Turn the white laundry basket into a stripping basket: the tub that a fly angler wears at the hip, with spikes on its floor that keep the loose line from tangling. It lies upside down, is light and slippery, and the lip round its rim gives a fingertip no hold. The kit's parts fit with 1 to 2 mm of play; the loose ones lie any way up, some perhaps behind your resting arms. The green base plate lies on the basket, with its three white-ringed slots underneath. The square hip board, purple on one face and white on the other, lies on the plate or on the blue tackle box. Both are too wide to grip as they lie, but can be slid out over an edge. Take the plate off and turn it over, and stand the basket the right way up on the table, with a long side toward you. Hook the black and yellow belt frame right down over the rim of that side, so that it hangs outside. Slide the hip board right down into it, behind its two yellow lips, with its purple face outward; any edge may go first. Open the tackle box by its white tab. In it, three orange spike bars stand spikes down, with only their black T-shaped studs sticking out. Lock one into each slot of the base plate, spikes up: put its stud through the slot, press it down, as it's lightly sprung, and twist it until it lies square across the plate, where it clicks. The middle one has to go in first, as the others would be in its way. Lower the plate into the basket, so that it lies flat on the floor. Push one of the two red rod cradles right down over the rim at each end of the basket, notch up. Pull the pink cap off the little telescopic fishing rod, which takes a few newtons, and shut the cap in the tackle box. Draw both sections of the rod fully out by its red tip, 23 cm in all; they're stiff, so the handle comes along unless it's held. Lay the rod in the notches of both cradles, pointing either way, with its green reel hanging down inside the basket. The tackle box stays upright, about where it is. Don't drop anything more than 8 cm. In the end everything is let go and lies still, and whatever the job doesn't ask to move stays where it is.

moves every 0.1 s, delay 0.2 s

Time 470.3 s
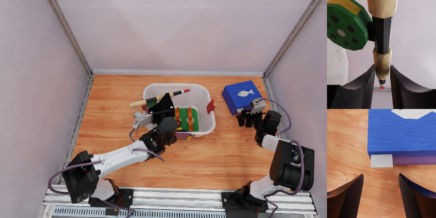C559 R607726374479540589597499523058 L502668364477503597499400502023

R486468489497500507500
R481471495496503510500
R475470498496505513500
R473466500497506514500
R475463501498508515500
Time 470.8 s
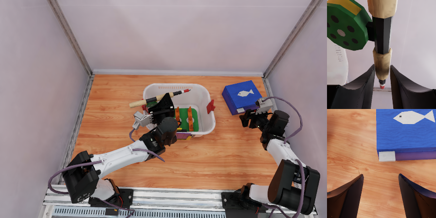C559 R604716368478541588597505522058 L502668364477503597499400502023

R479463501498509514500
R481465501498510514500
R481466501499510514500
R481465501499510514500
R479464501499510514500
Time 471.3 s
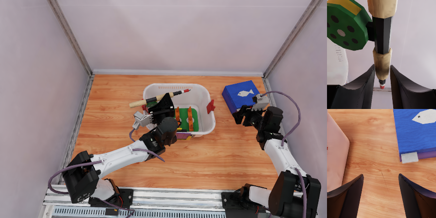C559 R593710367476544587596522516058 L502668364477503597499400502023

R478461501499510515500
R477460501499510515500
R478460501499511515500
R480462501499511515500
R481464500499511514500
